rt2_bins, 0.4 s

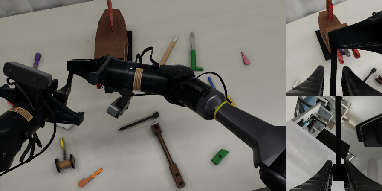R 373 121 293, 35 93 -10, -49 27 83, 14. L 327 155 298, 66 -36 -66, -48 -88 0, 23. Camera 76 18 904, 33 -4 -94, -13 -99 0

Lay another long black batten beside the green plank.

0 128 128 128 128 128 128 255 135 125 122 128 128 128 198
